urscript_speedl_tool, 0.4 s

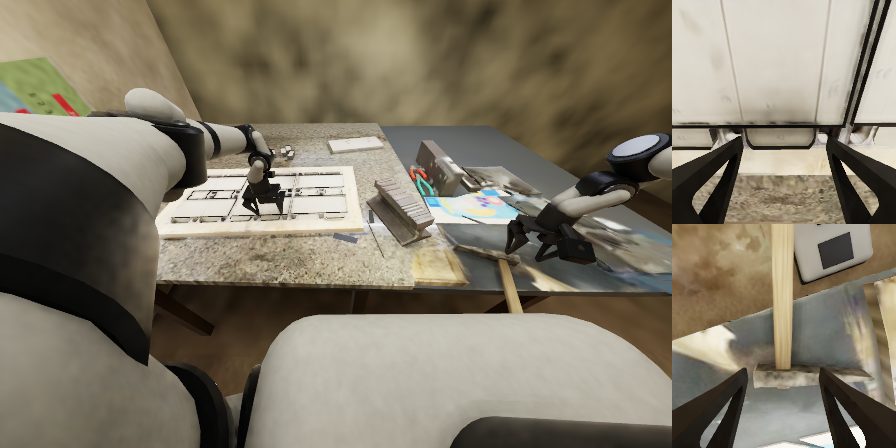R 480 398 281, -6 99 -16, -95 0 32, 64. L -225 425 473, 1 100 0, 100 -1 4, 76. Base. Camera 468, 0 72 70, 100 0 0

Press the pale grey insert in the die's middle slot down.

speedl(in_tool([0.000, 0.000, 0.000, 0.00, 0.00, 0.00]), a=5) # right
rq_move(70) # right
speedl(in_tool([-0.003, -0.015, -0.011, 0.04, 0.02, 0.00]), a=5) # left
rq_move(148) # left
set_base([0.000, 0.000, 0.000])
